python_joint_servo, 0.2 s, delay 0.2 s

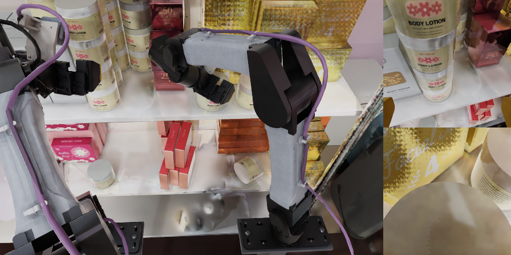R joints 39 108 88 -63 47 80, 368 -77 59, 53 -52 -67, -70 -72 0, 90. L joints 30 46 61 -48 39 23, 246 241 219, 88 -22 -42, -25 -97 -1, 92. Camera -245 8 567, 67 -2 -75, -4 -100 0
right.servo_j([0.675, 1.884, 1.536, -1.093, 0.826, 1.395])
right.gripper.move(0.090)
left.servo_j([0.521, 0.794, 1.056, -0.845, 0.683, 0.398])
left.gripper.move(0.092)

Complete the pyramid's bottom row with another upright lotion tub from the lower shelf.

right.servo_j([0.675, 1.882, 1.551, -1.119, 0.826, 1.400])
right.gripper.move(0.073)
left.gripper.move(0.093)
